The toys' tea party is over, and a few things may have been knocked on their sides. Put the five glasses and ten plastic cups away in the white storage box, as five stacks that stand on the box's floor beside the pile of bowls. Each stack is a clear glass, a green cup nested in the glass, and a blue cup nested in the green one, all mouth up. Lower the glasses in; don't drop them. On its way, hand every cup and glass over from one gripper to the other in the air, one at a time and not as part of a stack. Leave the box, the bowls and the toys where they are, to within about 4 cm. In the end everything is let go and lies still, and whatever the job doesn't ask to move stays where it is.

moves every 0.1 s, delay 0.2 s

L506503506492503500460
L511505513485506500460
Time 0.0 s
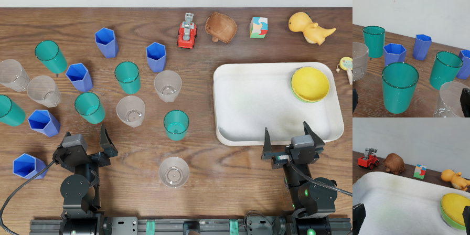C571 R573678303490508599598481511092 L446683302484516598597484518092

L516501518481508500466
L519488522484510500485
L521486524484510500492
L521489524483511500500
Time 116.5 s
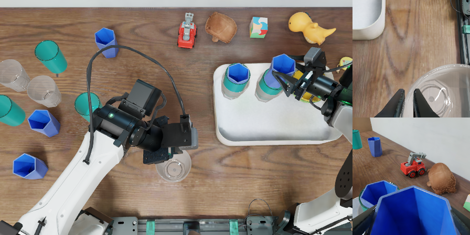C571 R575681348424519563564501577060 L507679287560579492500490400010

R500513500 L500498506501499501491
R500525500 L501496511
R499533499 L502496516502498502491
R498537495 L502500518501498503491
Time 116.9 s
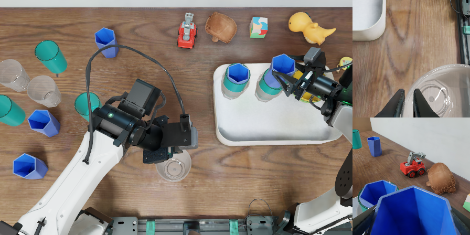C571 R575682349424519563564499577060 L507678288561579493500491400010

R497527494497501501490 L501503518500497505491
R498517494 L501503519501497505491
R498509495 L500503519501497505491
R497506495 L500503519500497505491
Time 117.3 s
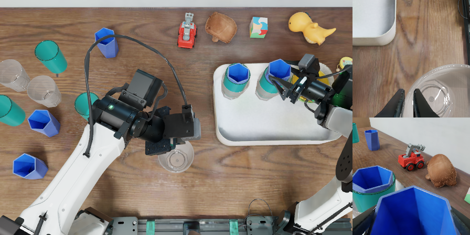C571 R575690349425518563564499577060 L509675293561579497501495400010

R497507495498500501521 L499503520500496505491
R497507495498500501521 L499504520500496505491
R498506495498500501514 L499504520501496505491
R498505497 L500504520500496505491
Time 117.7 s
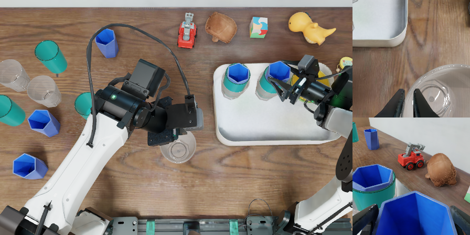C571 R575691349425518563564499577073 L510673298560580500503497400010

R505490494 L500504519500496505491
R512476490 L500504519500496505491
R513471491 L498506514499496505491
R509455490507498496500 L498506515499496505491
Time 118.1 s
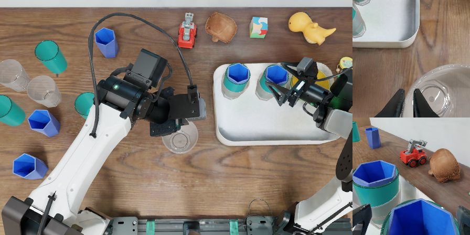C571 R576693347425520563565505576080 L511671304559580503505500400010

R504447488509496495500 L498506516499496505491
R502447492513496493500 L499506515500496505491
R490451491515493491500 L499506514499496505491
R476461486512491490500 L499506514499496505491
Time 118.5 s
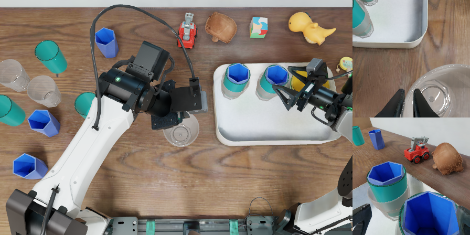C571 R578689343425524562566513574080 L511670307558581505506502400010

R471465486511491490500 L499506515499496504491
R466466486513490488500 L499507514499496504491
R462472484510490488500 L498507514499496505491
R460475482509490487500 L499507515499496505491
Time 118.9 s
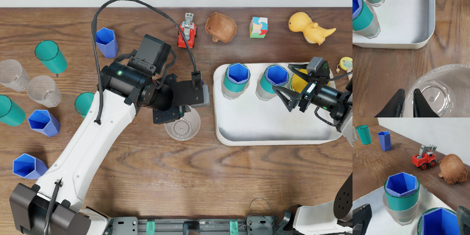C571 R573679338423526559562505579080 L512668311557582507507504400010

R472480488509493489500 L498508512499496504491
R473481488509494489460 L498508512499496504491
R469483485507494490460 L498507513499495504491
R460481480507492489471 L499506516499495504491
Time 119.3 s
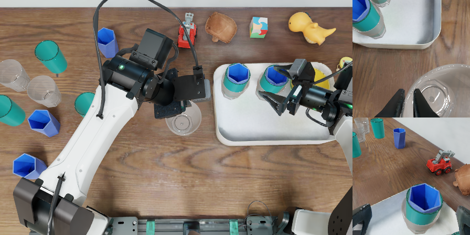C571 R563674333421531552554497584070 L512667314556582509508506400010

R472484484506494492490 L498508513498496504491
R473487484505494491495 L498508513498496505491
R470489482504494491500 L498508513499496505491
R461484479505492489500 L499507515500496505491
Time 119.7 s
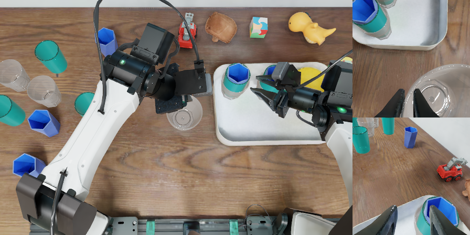C571 R553670328420536548548491587032 L513666317556582510509507401010

R474483486506494492500 L498508512499496504491
R475483487506495492500 L499508512499496504491
R471480487507494491500 L499508513499496504491
R462474482508492490500 L499507516499495505491
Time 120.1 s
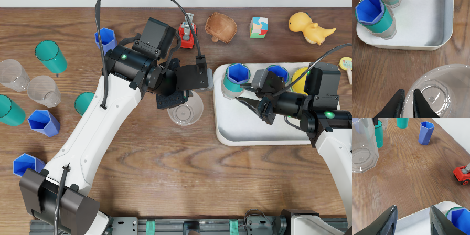C571 R543671322420544541541489591032 L513665320555583512510508401010

R462470482509492490500 L498508516499495505491
R463472483508493491500 L498508516499495505491
R466474484507495492500 L498508515499495505491
R476478489506497494500 L498509513499496504491
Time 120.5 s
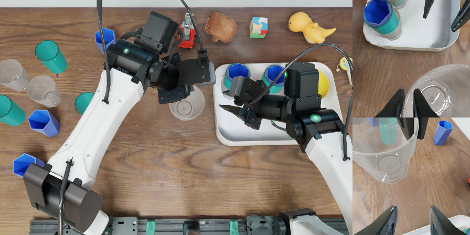C571 R530668316421551534530484594032 L514664323554583514511510401010

R481478491506498495500 L497509512499496504491
R483478492506498496500 L497510511499496504491
R482478491506498497500 L498510511499496504491
R484479492505498497500 L498510510498496504491
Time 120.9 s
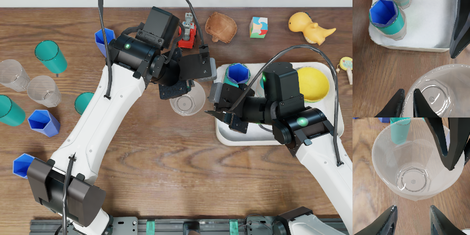C571 R522666312424557530523480595032 L514663325553583516512511401010

R484478490504497499500 L499510509498496504491
R483477490504495501500 L501509508498497503491
R483477490504495502500 L503510506498498502491
R483478490504494502500 L504510506498498502491
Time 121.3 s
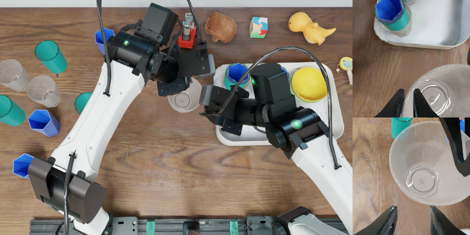C571 R519666311428562531522478595032 L512663328551584518514512402010

R482478489504493502500 L504511505497498502491
R480477489504493503500 L506510505497498501491
R481477490504493504500 L506510504497499501491
R483478490503493505500 L507511503497499500491
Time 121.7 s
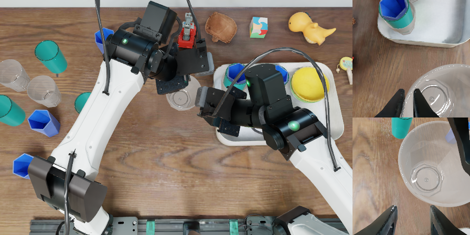C571 R518665310430564532522476595032 L511663329549585519515513402010

R484478490503492506500 L508511502497500500491
R484478490503492506500 L508511501497500500491
R484478490503492506500 L508510501497500500491
R486477492504493506500 L507506498
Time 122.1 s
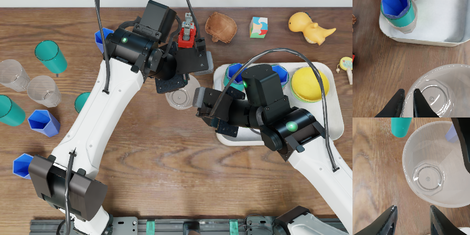C571 R517665310431565532522476595032 L511663330549585519516513402010

R488478495504494505500 L506502497
R497491497502497502500 L502498498
R502500499 L496498502
R504503500 L494498503
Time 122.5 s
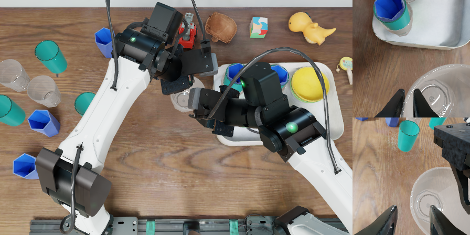C571 R513659308425560529517475595032 L514666329550585516515509402010

R504503501 L495499503
R504503501 L495499503
R504503501 L496499502
R504503501 L497499502
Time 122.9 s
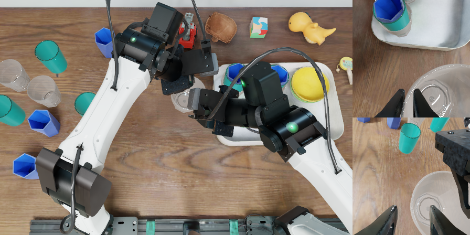C571 R512659307425559528515474595032 L514666329550585516515509402010

R503503501 L497498501
R502502500 L498498501
R502502500 L498498501
R502502500 L499498500
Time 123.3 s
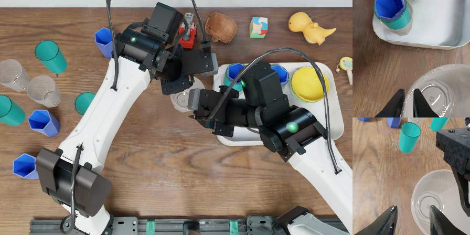C571 R512659307425560528515474595032 L514666329549586516515510402010

R501502500 L499498500
R500502499 L499498500
R500502499 L499498500
R500502499 L499498500
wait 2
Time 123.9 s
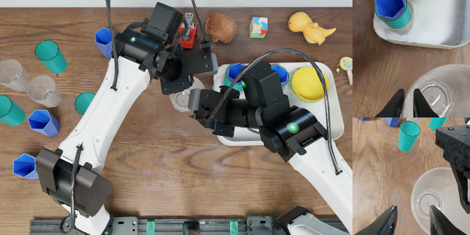C571 R513659307425560529516474595032 L514666329549586516515510402010

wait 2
R493507505499500502500
R486514509498500504500
R482518511497500503500
R480523508494500502500
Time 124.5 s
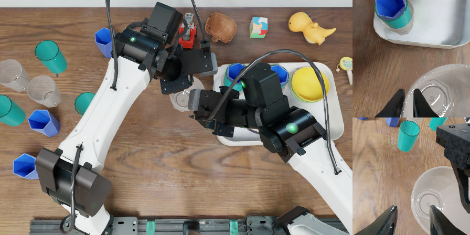C571 R512660308425559530516472595032 L514666329549586516515510402010

R479522506494500501500
R480520506495500500500
R486515504496501500500
R492511503497501500500
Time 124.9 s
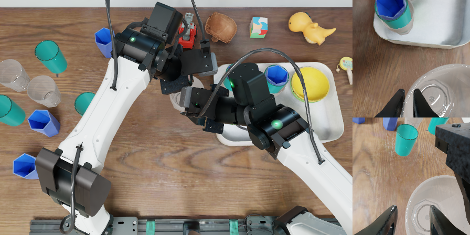C571 R507664311423557529516474595032 L514666329549586517515510402010

R495507502
R495506502
R496506502
R496506502
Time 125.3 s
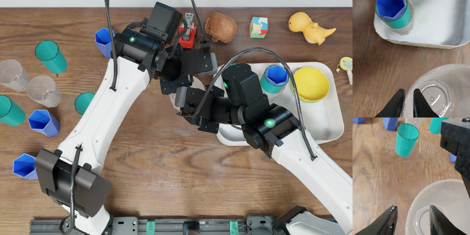C571 R505666311423557529517475595032 L513666329549586517515511402010

R496506501
R498505501
R499505500498500499469
R500504500498500499469
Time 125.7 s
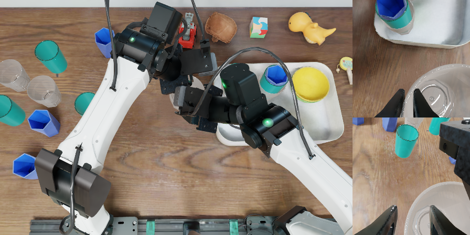C571 R504666312423557529517475595032 L513666329549586517515511402010

R501506500498501498490
R502505501498502498490
R502505501498502498490
R502504501 L501499499499499499518
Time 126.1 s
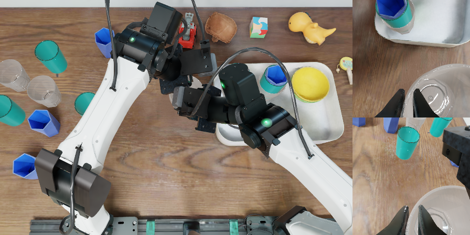C571 R504666311422556528516475595011 L513666330548586517514512402010

R501503501 L501499499499499499518
R500502501 L501499499499499499513
R498487503505499503490 L500503499
R499485503505499504490 L491492496
R499486503505499503490 L481480494499499502500
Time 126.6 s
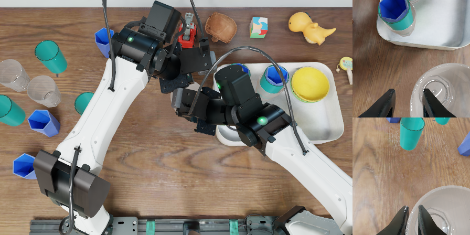C571 R505671311426562525517481597011 L513664330550585518516511402026

R499487501504499503490 L484482496
R511493502502502501490 L477493499501498501500
R523497503500504501490 L468506501499496502500
R527500503499505500490 L464514501497496503500
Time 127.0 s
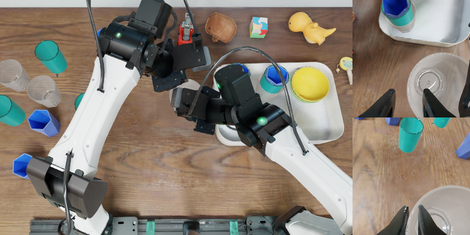C571 R504670311425560526517479596011 L509658328550585518519510402026

R528506500497504499490 L462523500495495504500
R526510496496503499490 L462529499494496504500
R527510496496503499490 L458531500494495504500
R518506495497500499490 L470525500496497504500
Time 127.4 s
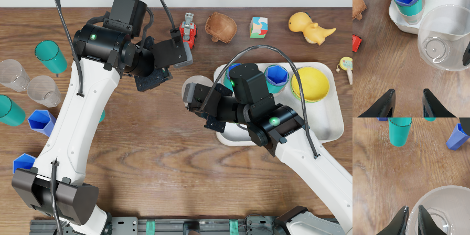C571 R512670314427561532525480595011 L498658329549584522527509404026

R517505495497500500490 L471524500497498504512
R519506494497500500490 L467525500497497504512
R524508494497501499490 L458529501496495504507
R517506494 L470525500496497504500
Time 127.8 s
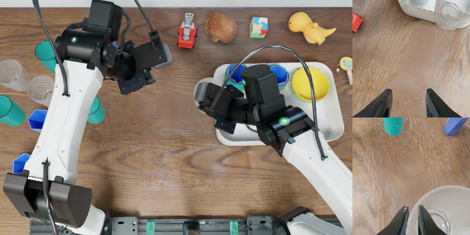C571 R519673314431564534530483594011 L488662329547586522533506406034

R516506494498499500490 L471525499496498503500
R519507494497500500490 L467526499496497503500
R524509494496501500490 L458530500495495503500
R524509495497501500490 L457530499495495503500
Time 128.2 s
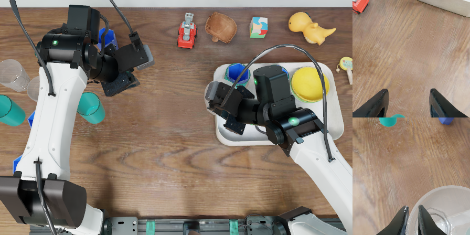C571 R526675315433566535535486593011 L477666330544586524540505409038

R523509494497500500490 L458530499495495503500
R523509493497500500490 L458532499494495503500
R514506493 L472528498494498503500
R510507493499498501490 L472531498493498503500
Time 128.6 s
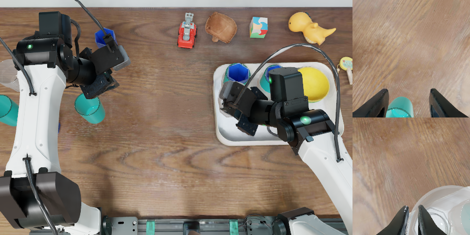C571 R534678315437568536540489591011 L465670331542587527548504412038

R510509493498498501490 L467535499492497502500
R513512493497499501491 L458540499491495502500
R508508493 L470538499491498502500
R505511492498497501491 L471538498491498502500
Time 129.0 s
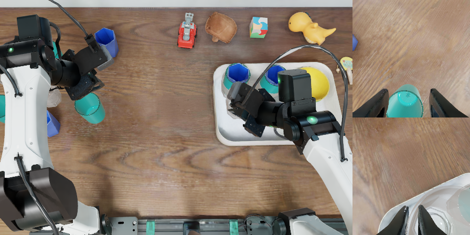C571 R540680315439570537543490590011 L453672332538587530555505417038

R503513492498497501491 L467539498491497502500
R504516493498497501491 L461540498491495502500
R502511495499497502491 L471537497491498501500
R501513496499497502491 L478537497491499501500
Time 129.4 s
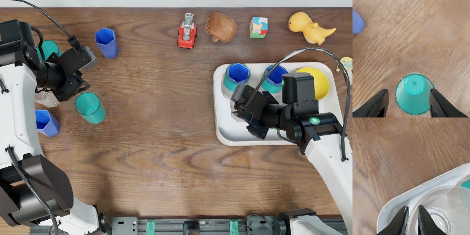C571 R543684314440571537545492589011 L443676333536588530561503421038

R499516496499497502490 L481537498492500502500
R498518495498497502491 L481537498492499502500
R498517494498497502491 L483536496492499502500
R498517494497497502491 L489537495492500501500
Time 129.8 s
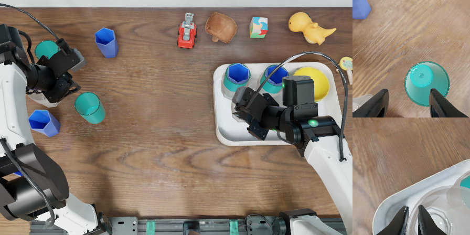C571 R543686315440571538545490589011 L436680333535589531564501423038

R498516494497497502491 L494537494492501501500
R498516494497497502491 L498538494491502501500
R498516494497497502491 L499537494491502500500
R498516494497497502491 L500538494491502500500
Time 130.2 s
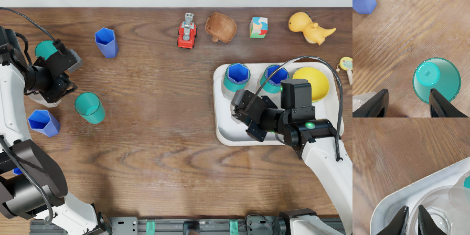C571 R543689315440570539545490589011 L433683335533589532566503425038

R498516494496497502491 L501538493491502500500
R498513494496497502491 L501535493491502500500
R498510494497496502491 L500532492491502500500
R498507494498496502491 L500529492491502501500
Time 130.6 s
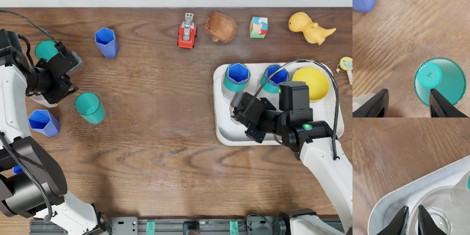C571 R543692315440571538545490589011 L433686335533589532566502425038

R498507494498497502491 L500529492491502501500
R498507495498497502491 L500529492491502501500
R498507495498497502491 L500529492491502501500
R498505496498497502491 L500524494493502501500
R499503497 L500513497496502501500
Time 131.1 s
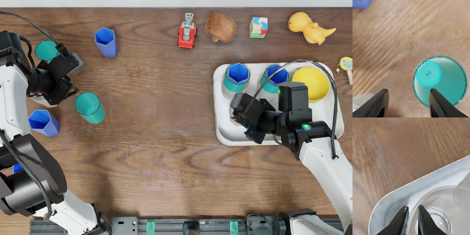C571 R543693314440571537544491589011 L433689334534590529566500425038

R499501498 L501504499
hold
hold
hold
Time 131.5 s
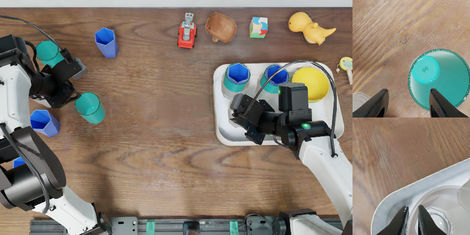C571 R543694313438570535543492590011 L433693333533591524565497424038

hold
R498501500500498497491 L503510500
R495501501501496495491 L504520501
R495514502501497495491 L506524501
R497523506503498496491 L507523501
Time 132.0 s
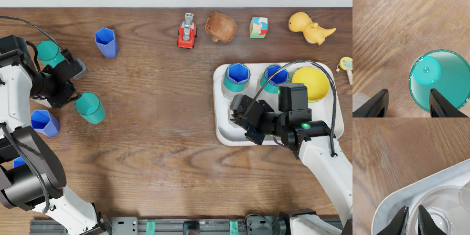C571 R543695313438571534542493591011 L433695333533591525564498423038

R498530504502499497491 L507520502
R499535496 L507518503
R499523496 L504511501499497499500
R498510498 L502506500499497499500
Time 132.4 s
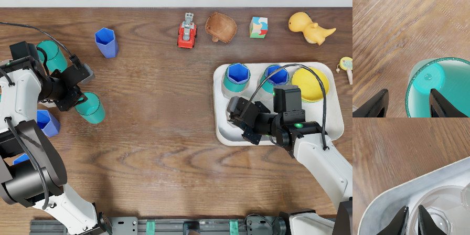C571 R543702314439571534540491591011 L435703334533591524562498422038

R497501501 L500501500499497499500
R497501500
R497501500 L499500500499498499463
R498501500 L499500500500498499463
